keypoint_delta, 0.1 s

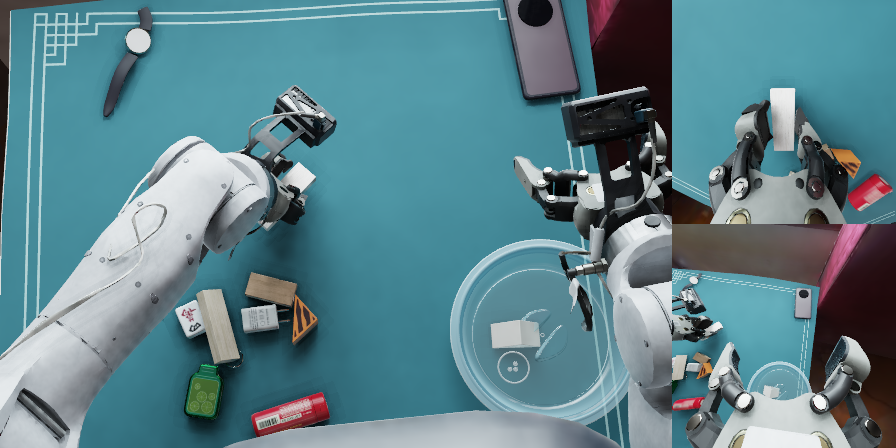R 238 808 293, -15 56 82, 98 -3 21, 121. L -61 1044 320, 26 92 30, 74 1 -67, 31. Camera 1092, 0 97 26, 100 0 0

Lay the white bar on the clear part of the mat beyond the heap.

L507503503468500531509500485
